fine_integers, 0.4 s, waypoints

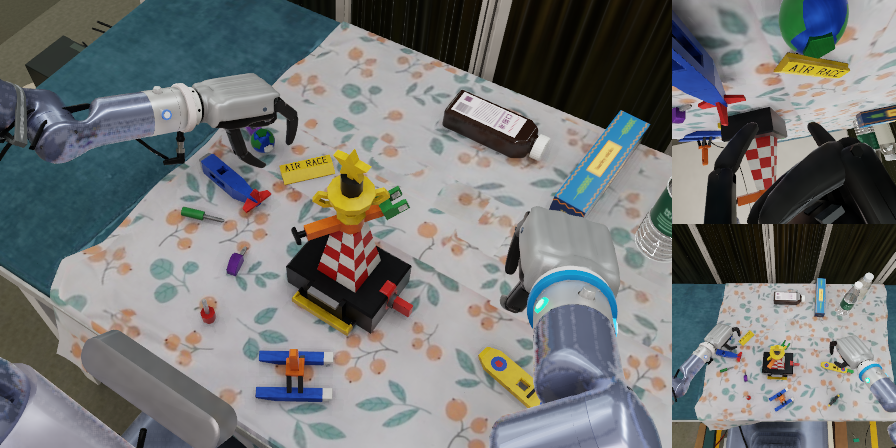R 396 -199 216, -12 50 -86, 96 28 3, 25, tips -37 71 128, -36 118 135, -33 84 80, -50 84 71, -68 90 65. L 508 189 65, -6 -76 -65, 96 -22 17, 43, tips 47 59 130, 50 123 137, 39 83 80, 54 84 68, 70 91 59. Camera 9 -247 822, 48 32 -82, 55 -83 0
39597,-19865,21638,-16011,-21560,-4788,2542,-3665,7068,12797,-3612,11840,13455,-3316,8384,7952,-4976,8420,7128,-6766,8967,6452,50759,18862,6528,19260,14110,-7236,4335,4658,5864,13013,5031,12280,13716,3919,8309,7951,5393,8449,6843,6990,9131,5895

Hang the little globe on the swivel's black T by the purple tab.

37574,-28720,17436,-13393,-22579,-7381,3225,-3666,7072,12795,-3606,11777,13433,-3315,8384,7951,-4979,8419,7135,-6765,8967,6451,55178,26162,5126,23716,15510,-4052,4097,4659,5857,13014,5032,12286,13717,3928,8307,7963,5394,8449,6845,6991,9131,5896
